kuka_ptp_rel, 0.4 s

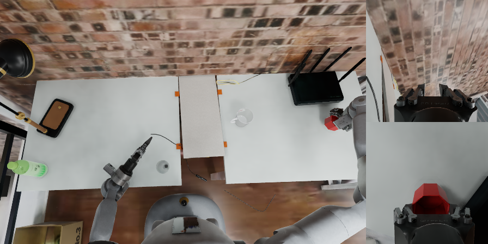R joints 20 27 -86 41 -25 38 -43, 486 -774 84, 15 -28 -95, 89 46 0, 74. L joints -88 68 150 -90 -83 25 51, 418 148 143, 73 -63 27, -35 0 94, 31. Camera 168 5 1148, 31 -1 -95, -4 -100 0

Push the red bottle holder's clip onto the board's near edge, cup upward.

R: PTP_REL {A1 3.35, A2 -6.58, A3 0.08, A4 15.85, A5 -2.48, A6 -6.00, A7 -4.04}
R: GRIP(33.0)
L: GRIP(32.5)
